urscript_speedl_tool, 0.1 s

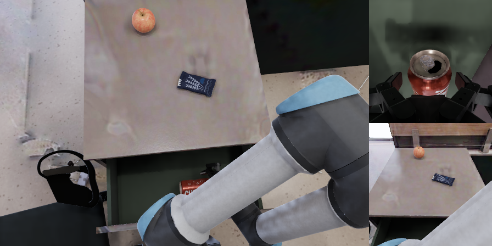R 74 1084 105, -50 87 -5, 10 0 -99, 85. Camera 889, 0 95 31, 100 0 0

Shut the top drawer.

speedl(in_tool([-0.031, -0.005, -0.051, 0.00, 0.00, 0.00]), a=5)
rq_move(0)
